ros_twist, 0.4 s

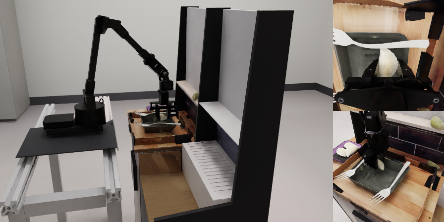R 268 43 39, -1 -1 -100, 100 1 -1, 31. Camera 45 -1062 451, 20 92 -33, 98 -21 0

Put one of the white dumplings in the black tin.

twist: {linear: {x: 0.006, y: 0.014, z: -0.027}, angular: {x: 0.00, y: -0.02, z: -0.01}}
gripper: {position: 0.008}
